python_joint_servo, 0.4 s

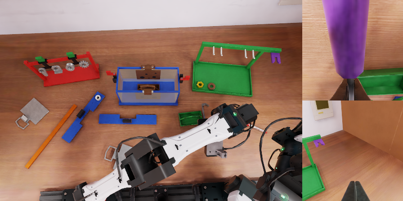R joints -42 21 25 -17 -2 0, 192 -410 255, 75 -62 -22, -64 -77 0, 0. L joints -67 141 125 -70 -10 114, 228 -189 57, 18 0 -98, -1 100 0, 6. Camera 72 27 797, 35 -1 -94, -4 -100 0
right.servo_j([-0.726, 0.368, 0.441, -0.292, -0.034, -0.003])
right.gripper.move(0.000)
left.servo_j([-1.174, 2.456, 2.179, -1.227, -0.169, 1.987])
left.gripper.move(0.006)

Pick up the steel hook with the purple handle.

right.servo_j([-0.711, 0.368, 0.451, -0.282, -0.006, 0.006])
left.servo_j([-1.076, 2.153, 1.916, -1.152, 0.041, 1.867])
left.gripper.move(0.000)
